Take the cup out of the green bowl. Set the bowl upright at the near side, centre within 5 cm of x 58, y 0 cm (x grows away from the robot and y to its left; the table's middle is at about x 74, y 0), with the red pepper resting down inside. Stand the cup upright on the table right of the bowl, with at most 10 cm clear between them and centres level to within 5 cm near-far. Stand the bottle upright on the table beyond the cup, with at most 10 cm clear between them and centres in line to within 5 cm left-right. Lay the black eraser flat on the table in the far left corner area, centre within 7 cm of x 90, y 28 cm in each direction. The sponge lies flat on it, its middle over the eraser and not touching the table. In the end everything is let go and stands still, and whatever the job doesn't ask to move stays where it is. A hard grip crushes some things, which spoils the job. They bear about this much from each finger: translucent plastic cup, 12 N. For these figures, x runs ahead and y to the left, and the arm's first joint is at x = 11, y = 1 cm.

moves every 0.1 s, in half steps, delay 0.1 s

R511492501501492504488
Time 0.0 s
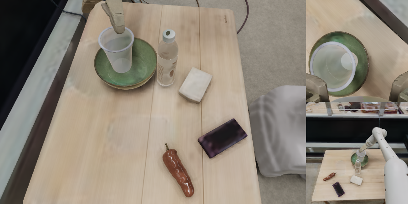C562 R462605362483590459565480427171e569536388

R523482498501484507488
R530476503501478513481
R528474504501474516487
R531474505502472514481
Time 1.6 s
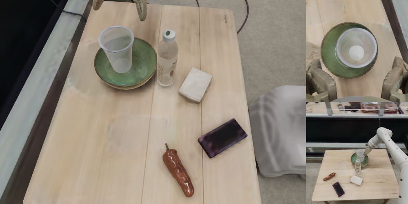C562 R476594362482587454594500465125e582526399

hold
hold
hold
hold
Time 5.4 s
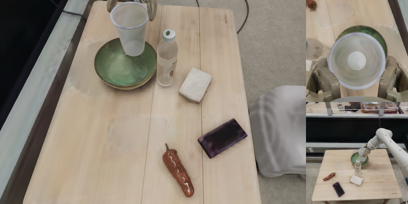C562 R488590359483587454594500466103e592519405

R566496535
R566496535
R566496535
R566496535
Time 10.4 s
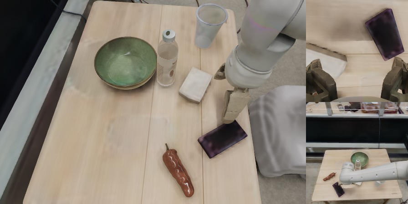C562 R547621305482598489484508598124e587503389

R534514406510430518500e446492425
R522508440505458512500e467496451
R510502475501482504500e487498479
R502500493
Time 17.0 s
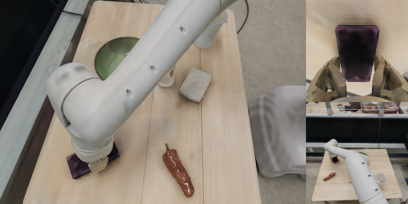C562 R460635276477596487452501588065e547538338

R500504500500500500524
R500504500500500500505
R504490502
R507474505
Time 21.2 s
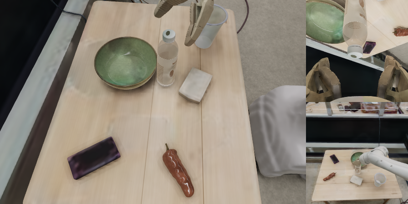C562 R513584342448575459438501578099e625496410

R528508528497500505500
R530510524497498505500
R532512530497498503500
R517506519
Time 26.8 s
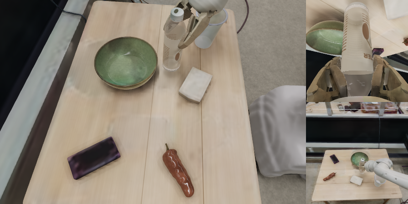C562 R514600353440570462447501585057e629505417

R519502569501520501490
R516504572501520501490
R509504573500520500490
R505504571501520499490
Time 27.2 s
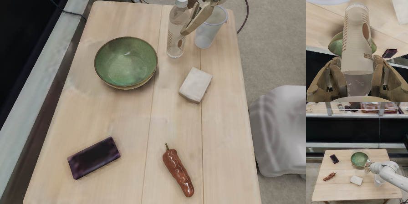C562 R517600368434570472462500592057e637503418

R496504573501522499490
R490504570500520500490
R489510569500520500490
R491520567500522500490
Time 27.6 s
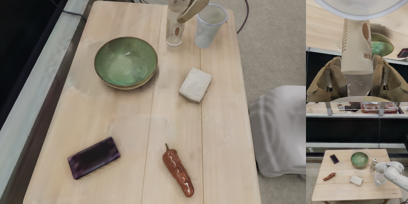C562 R515601380431570481474500596057e639504419

R493528549500518500490
R498534531499514499490
R499532514499506499490
R500526506
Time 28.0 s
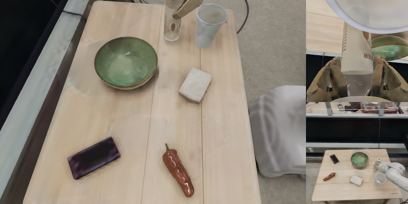C562 R514606387430570488483500599057e639508421

R500516503500500500539
R500508500500500500539
R500504500500500500532
R500504500500500500512
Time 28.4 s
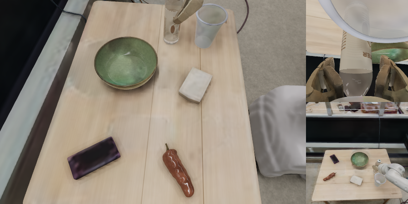C562 R514607387430570488483500599094e640508422

R514488501
R530472503
R538456509
R542450511
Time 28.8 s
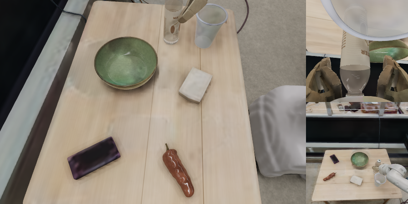C562 R519603387430571488483501599094e644505420

R542448511500500500514
R542448511500500500514
R546440512501502501507
R553430511
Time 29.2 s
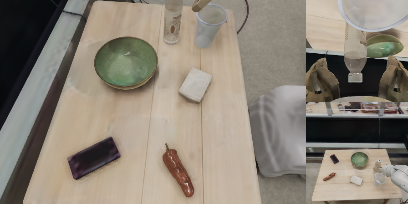C562 R529591389430571487483502599108e657493414

R557420513
R559414515
R559412515
R559412515
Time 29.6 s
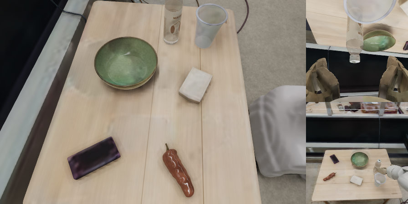C562 R539577390430570487483501599108e669484406

R536448513
R512480511
hold
hold
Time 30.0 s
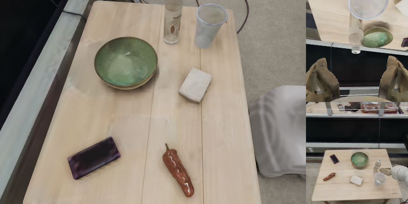C562 R543570391430570488484501599108e675481402

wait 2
R495512488502494496500e487506509
R480544456506480489500e449524533
R460588410510460478500e393548558
R449624365513444470500e340572571
R452646336517434466500e301590563
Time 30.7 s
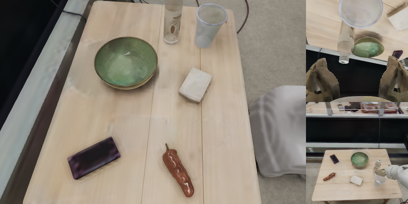C562 R537589374449583478455496589108e653491409

R467654323520426466500e281600538
R486646322520426466500e280600509
R502630343520434469500e301594485
R507602373517446477500e340578471
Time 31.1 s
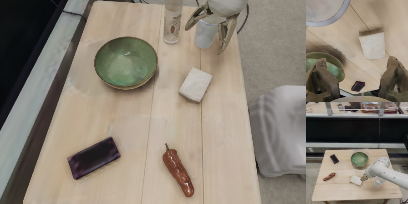C562 R535614346478594476421498561108e623505414

R509566420509466486500e401550476
R505530463503486495500e457522488
R500510492
hold
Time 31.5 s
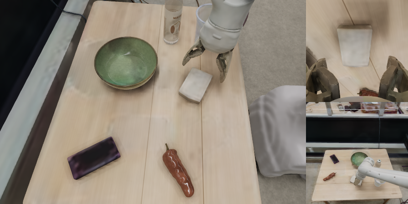C562 R537622336487596477413500549108e606513410

hold
hold
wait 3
R497522497
R495542491
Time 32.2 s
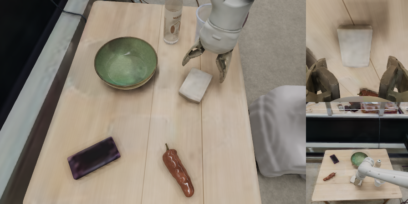C562 R536623336487597477413500549108e605514410

R496552487499502499500
R497550484
R496542487
R498534489
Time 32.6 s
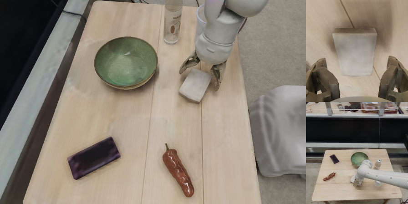C562 R535634334487597477413500550108e600520410

R499518493500502500460
R500506497500502500460
R501500499500500500460
R501500499500498500460
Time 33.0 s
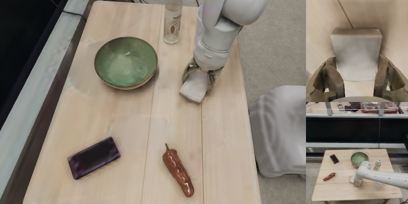C562 R535635333487597477414500551065e599521410

R501500499500498500460
R501500499500498500460
R501500499500500500460
R501484499
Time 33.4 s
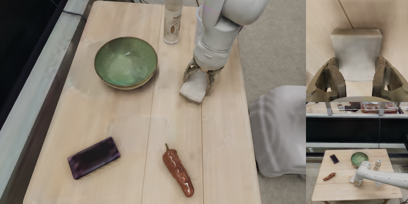C562 R535635333487597477414500550065e599520410

R501468499
R497444500
R499430501
R496452501
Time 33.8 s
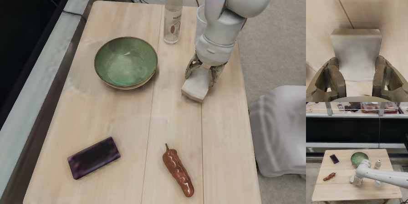C562 R536626333488597477414501550065e601517409

R494480503
R497496503
R497496503
R499496501
R497498500
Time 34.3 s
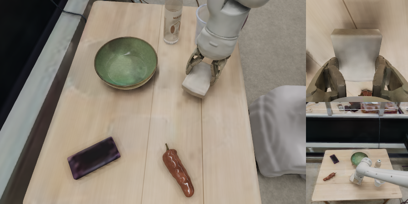C562 R535624333487597477414500550065e603515409

hold
hold
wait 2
R480500483500502500490
R459500467500506500490
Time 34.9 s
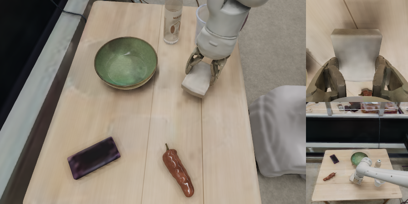C562 R533624333487597478414500551065e600515408

R447500453500508500490
R447502453500510500490
R445502453500510500490
R446504455500510500490
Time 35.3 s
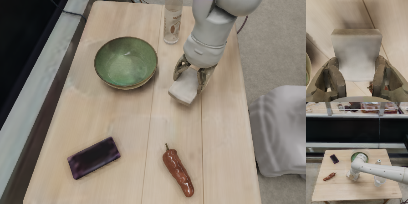C562 R522623324485596478418500557065e591517402

R447502453500510500490
R447502453499510499490
R446502452499510499490
R447504453501510499490
